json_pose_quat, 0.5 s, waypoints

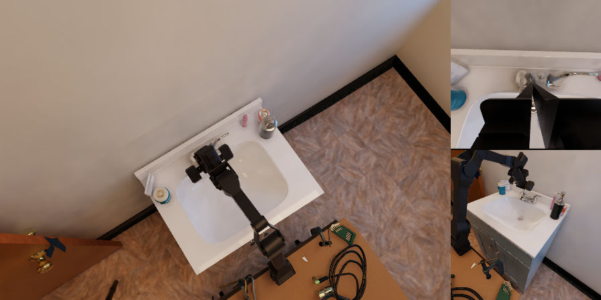R 531 21 102, 63 3 -77, 4 -100 -1, 0. Camera 195 135 1475, 22 -14 -96, -54 -84 0
{"arm": {"position": [0.531, 0.021, 0.102], "rotation": [0.012, -0.941, -0.017, -0.337], "gripper": 0.000}}

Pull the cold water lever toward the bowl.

{"arm": {"position": [0.580, -0.102, 0.102], "rotation": [-0.025, -0.938, 0.083, -0.337]}}
